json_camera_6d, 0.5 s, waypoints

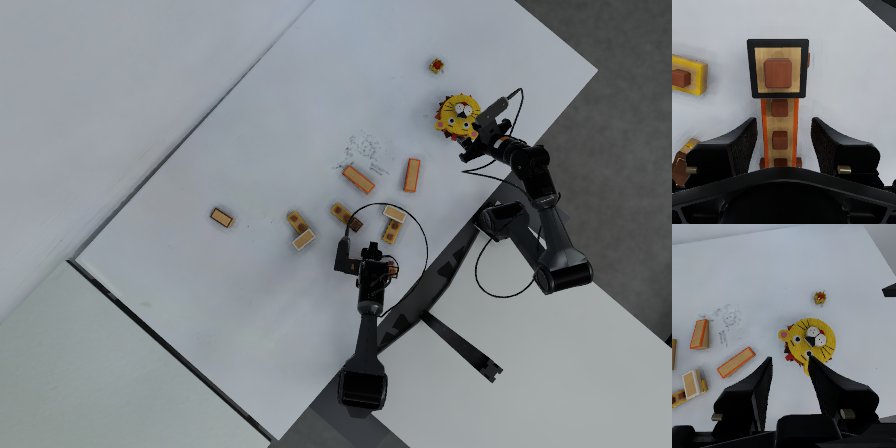R 332 -229 1182, -36 -40 84, 78 -63 4, 46. L 87 122 1296, 1 5 100, -17 98 -5, 56. Camera 1340, 0 -4 -100
{"right": {"position": [0.332, -0.229, 1.182], "rotation": [-0.511, -0.668, -0.541, 0.779, -0.626, 0.036], "gripper": 0.046}, "left": {"position": [0.087, 0.122, 1.296], "rotation": [0.985, 0.173, -0.018, -0.174, 0.983, -0.052], "gripper": 0.056}}

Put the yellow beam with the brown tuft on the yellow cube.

{"right": {"position": [0.332, -0.229, 1.182], "rotation": [-0.511, -0.668, -0.541, 0.779, -0.626, 0.036], "gripper": 0.048}, "left": {"position": [0.086, 0.122, 1.310], "rotation": [0.984, 0.176, -0.015, -0.176, 0.983, -0.044], "gripper": 0.057}}
